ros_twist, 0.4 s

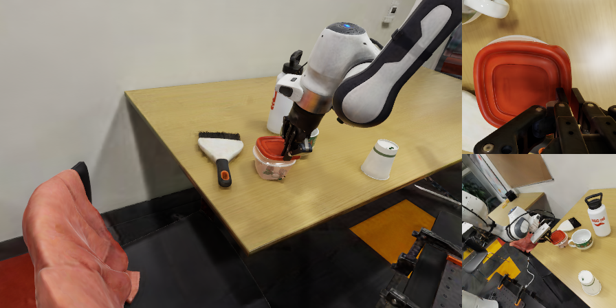R 555 -118 104, 19 -9 -98, -81 55 -21, 10. Camera 261 540 534, 49 -68 -54, -75 -64 12

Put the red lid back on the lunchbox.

twist: {linear: {x: 0.000, y: 0.000, z: -0.002}, angular: {x: 0.00, y: 0.00, z: 0.00}}
gripper: {position: 0.000}
